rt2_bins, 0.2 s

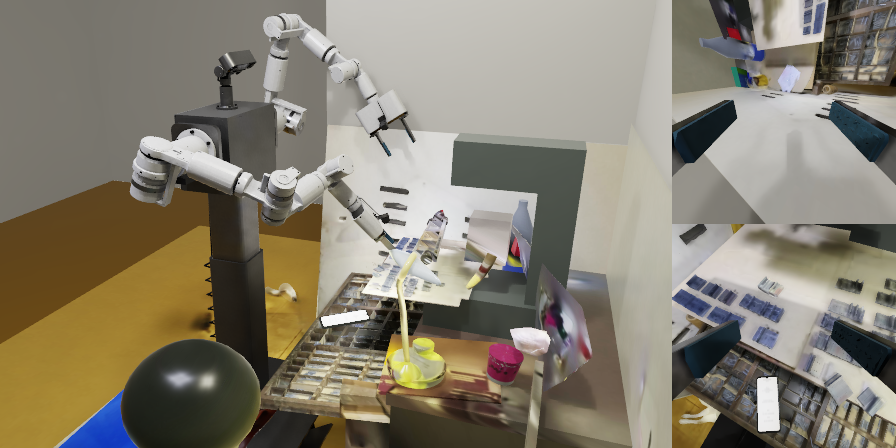R 531 34 49, 59 30 -75, 44 -90 -1, 94. L 460 380 288, 56 -3 -83, -83 2 -56, 94. Camera 939 -1617 742, -32 88 -34, 94 34 0

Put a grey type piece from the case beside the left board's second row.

0 99 101 127 125 134 112 2 128 128 128 128 128 128 0
